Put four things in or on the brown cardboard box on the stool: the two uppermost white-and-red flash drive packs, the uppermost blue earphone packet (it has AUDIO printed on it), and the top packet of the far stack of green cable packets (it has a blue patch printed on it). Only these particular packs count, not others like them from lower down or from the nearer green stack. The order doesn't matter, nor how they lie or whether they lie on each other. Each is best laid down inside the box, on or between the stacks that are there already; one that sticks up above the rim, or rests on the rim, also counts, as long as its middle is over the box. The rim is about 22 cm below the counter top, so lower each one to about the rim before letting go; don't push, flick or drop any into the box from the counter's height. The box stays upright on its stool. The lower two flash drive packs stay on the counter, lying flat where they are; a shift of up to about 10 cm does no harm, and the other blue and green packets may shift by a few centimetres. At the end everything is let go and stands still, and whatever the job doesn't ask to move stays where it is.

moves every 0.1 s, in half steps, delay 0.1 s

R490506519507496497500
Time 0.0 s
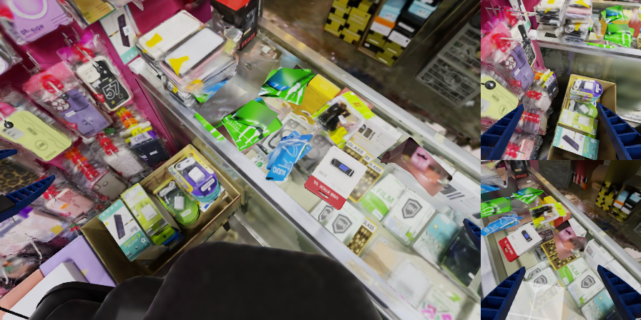C567 R603603270480556580597498525102e595597164 L399609295542559569586499449102e377607196

R481512538514492492500
R460526572526484485500
R447534597536478481500
R432542610540474482500
R430542615542472481500
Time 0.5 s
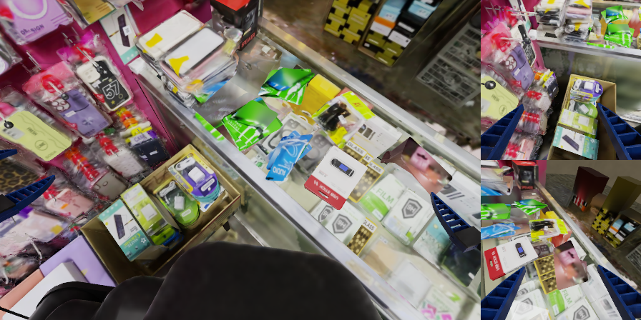C567 R596608287477540589592479533102e597606168 L399609295542559569586499449102e377607196

R423544613536472477500
R420542612533474474500
R410542608521474468500
R408542604514476464500
R399540597503478455478
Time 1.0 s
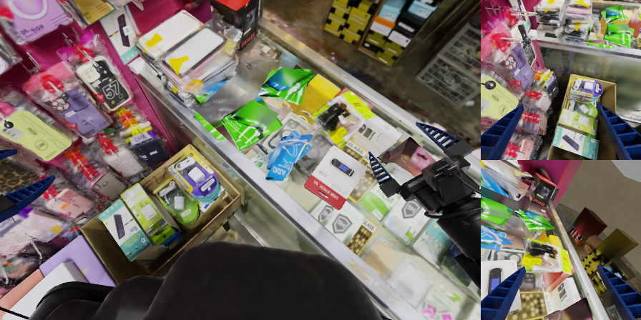C567 R576620319464523591569442542102e607614190 L399609295542559569586499449102e377607196

R399540593493482451478e555434646
R389532588487484442470e534448680
R389524582481488438480
R389518577479492437474e461500727
R383516584476494430482e417504754
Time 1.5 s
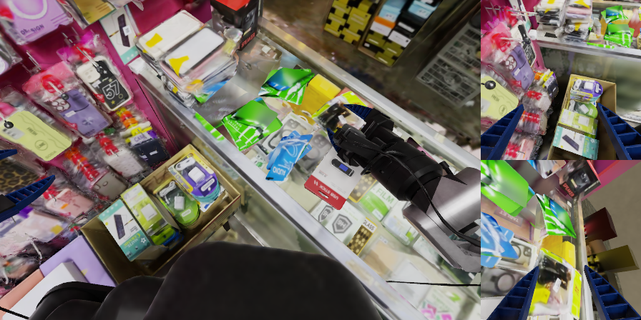C567 R556631336470546583540427555060e613605223 L399609295542559569586499449102e377607196

R373514586475494428476e378484759
R366508585474490426484e344456743
R388500565481490438486e358440681
R417492546489494457493e390440612
R466494522496498480500
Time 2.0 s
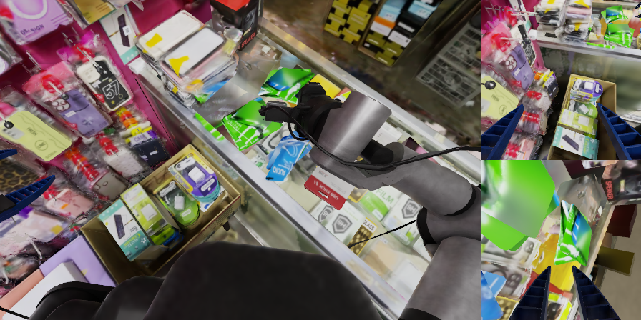C567 R534636351495570571502429570028e591602266 L399609295542559569586499449102e377607196

R494498507
hold
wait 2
R502516514
R504532531
R504546537498502501500
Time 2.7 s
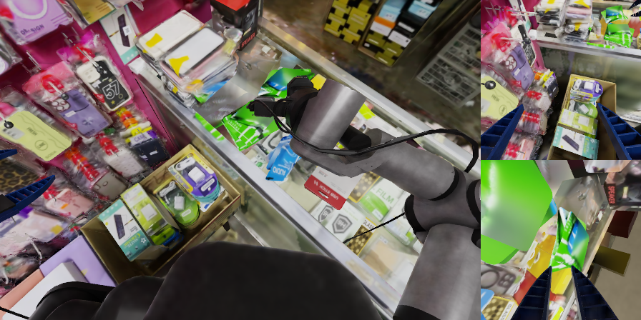C567 R531637355498571571498429571027e585599271 L399609295542559569586499449102e377607196

R505548535e490494506
R502536525e494484507
R506518521
R503506512
hold
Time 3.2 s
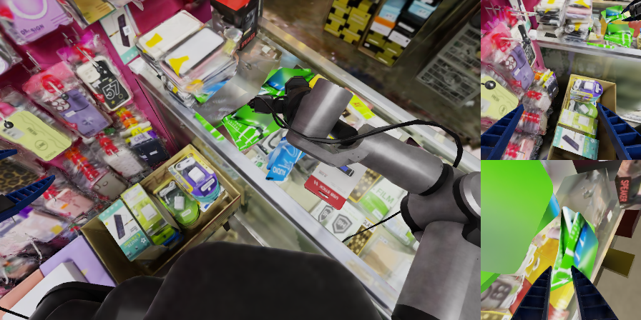C567 R532645362499571570499430571027e583599273 L399609295542559569586499449102e377607196

R498502501500500500473
R498502501500500500474e501478502
R499504498500500500481e503474501
R503502497499500498482
R501478493504502500482
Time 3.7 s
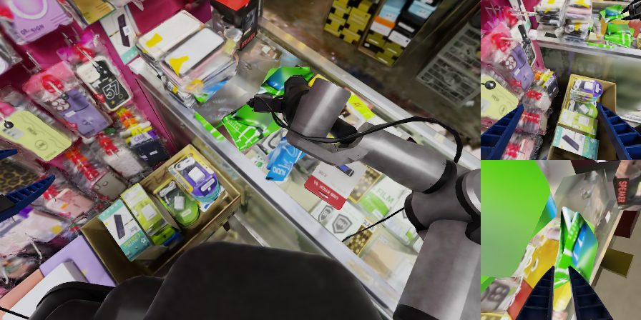C567 R532645363499571571498429571019e583596273 L399609295542559569586499449102e377607196

R501452491509502501490
R498408490518500501490
R497374488526498500486
R494388491524498501489e517440484
R495418493516498502491e512446487
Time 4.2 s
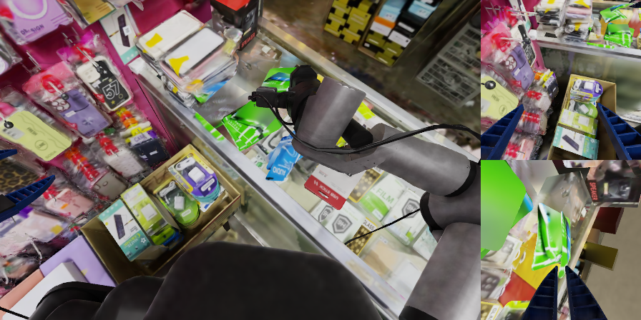C567 R533628360500562578499422562010e586591271 L399609295542559569586499449102e377607196

R497460497509498501492
R498482501504500500493
R496496500501500502493
R496496500
R496496502
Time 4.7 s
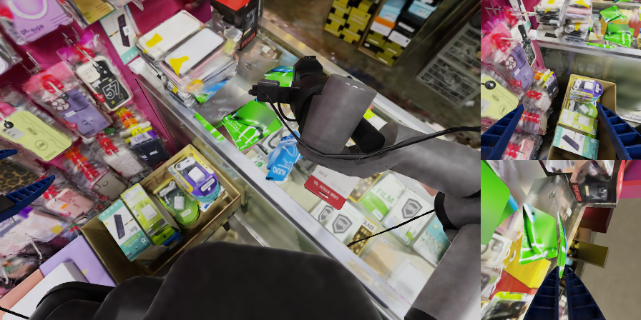C567 R533621359500558581499419558008e588586269 L399609295542559569586499449102e377607196

R496496502
R500496500
hold
hold
hold
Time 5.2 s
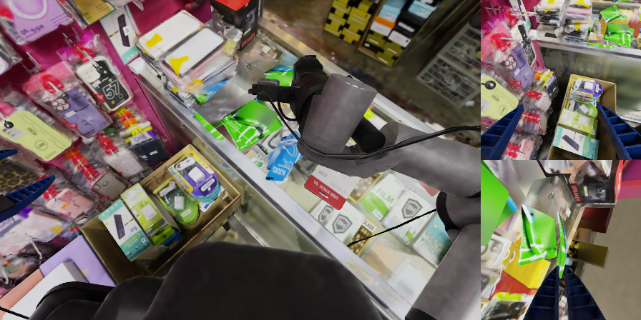C567 R532620359499558581499419558007e588585269 L399609295542559569586499449102e377607196

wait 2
R481500484499492498494
R463500468497486497494
R430500440493474494494
R410496422493466492494e491468499
R397494410492460490494e486462502
R395494407492460490494
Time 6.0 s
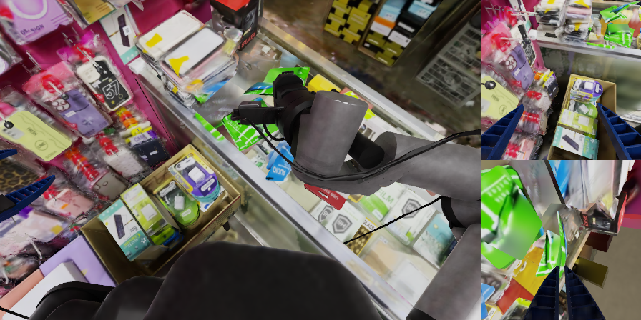C567 R517621345485563576484423561007e586581270 L399609295542559569586499449102e377607196

R390496404490458491494
R387496403490458491494
R388494405493458492494
R389496403493458492494e448462517
R388508405490456491494e442466517
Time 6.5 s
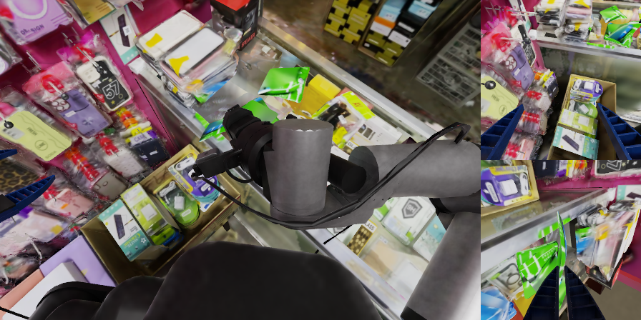C567 R489622320465572560456431558007e577576274 L399609295542559569586499449102e377607196

R392520410491456489494
R400554424493458488494
R406580434493456488494
R427612454493460488494
R444630473495468489494
